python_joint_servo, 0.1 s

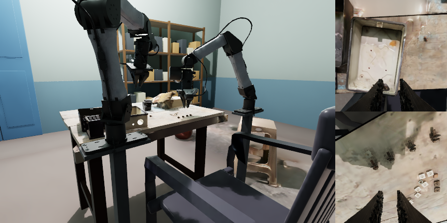R joints 59 115 84 -58 0 -96, 191 -75 54, 2 1 -100, 43 90 2, 19. L joints -53 77 70 -69 -16 -47, 203 215 185, 36 -1 -93, -6 -100 -1, 22. Camera -519 575 245, 78 -58 -23, -59 -81 0
right.servo_j([1.038, 1.999, 1.469, -1.019, 0.003, -1.672])
right.gripper.move(0.019)
left.servo_j([-0.918, 1.350, 1.219, -1.198, -0.284, -0.826])
left.gripper.move(0.022)

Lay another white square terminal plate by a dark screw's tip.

right.servo_j([1.008, 2.053, 1.580, -1.097, 0.007, -1.450])
left.gripper.move(0.021)
